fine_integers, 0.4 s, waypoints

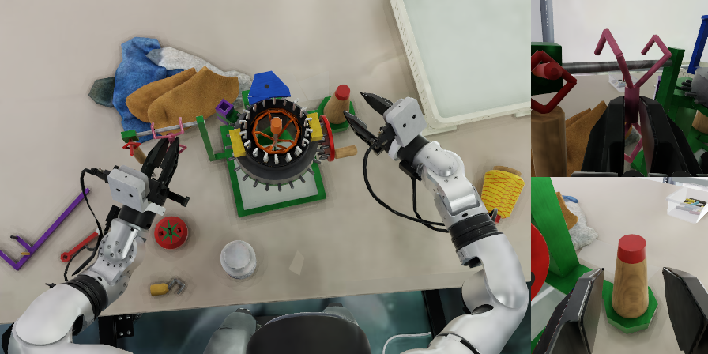R 424 -125 110, 74 62 -25, 65 -76 1, 41. L 355 170 164, 90 -43 12, -44 -89 11, 10. Camera 90 39 927, 26 -1 -96, -4 -100 0
42360,-12482,10953,-20670,-7623,-15988,4118,35536,16990,16360,18260,-3114,20056,1000

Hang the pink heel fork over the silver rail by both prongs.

42358,-12499,10938,-20671,-7620,-15987,4250,35683,17019,15411,18247,-3144,20115,0
